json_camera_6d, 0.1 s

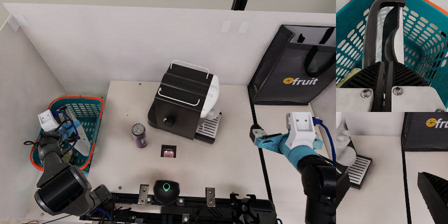R 330 51 644, 6 -36 93, 100 1 -6, 93. L -446 74 910, -23 -12 96, 86 -49 15, 5. Camera 1072, 1 -51 -86
{"right": {"position": [0.330, 0.051, 0.644], "rotation": [-0.012, -0.932, -0.362, 0.998, 0.010, -0.060], "gripper": 0.093}, "left": {"position": [-0.446, 0.074, 0.910], "rotation": [-0.460, -0.861, -0.219, 0.856, -0.495, 0.147], "gripper": 0.005}}

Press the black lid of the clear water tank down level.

{"right": {"position": [0.330, 0.051, 0.644], "rotation": [-0.013, -0.932, -0.362, 0.998, 0.010, -0.061], "gripper": 0.093}, "left": {"position": [-0.442, 0.080, 0.915], "rotation": [-0.450, -0.872, -0.194, 0.860, -0.481, 0.167], "gripper": 0.015}}
